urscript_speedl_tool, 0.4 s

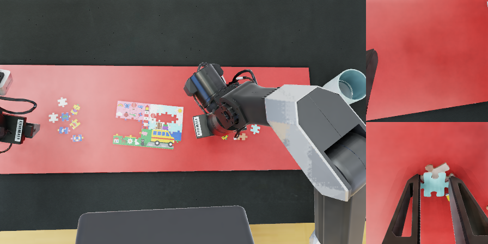R 141 831 153, 1 100 6, 98 -2 19, 23. L -281 769 146, 5 96 27, 99 -1 -16, 95. Camera 852, 8 98 19, 100 -8 0

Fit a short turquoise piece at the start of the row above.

speedl(in_tool([0.000, 0.000, 0.000, 0.00, 0.00, 0.00]), a=5) # right
rq_move(197) # right
speedl(in_tool([0.000, 0.000, 0.000, 0.00, 0.00, 0.00]), a=5) # left
rq_move(0) # left
